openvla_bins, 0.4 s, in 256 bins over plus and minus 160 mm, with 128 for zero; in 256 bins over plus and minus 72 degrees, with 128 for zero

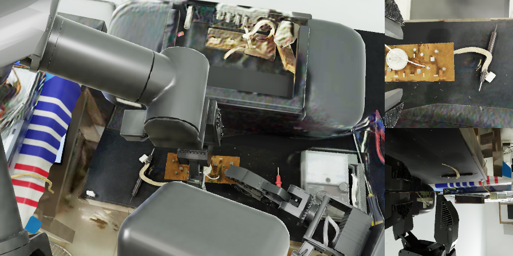R 79 96 961, -86 -41 31, -13 -41 -90, 3. L 26 81 973, 14 41 90, 15 -91 39, 76. Camera 1016, 0 -34 -94

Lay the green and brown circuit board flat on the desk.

128 128 128 128 128 128 0 128 130 134 127 127 126 232
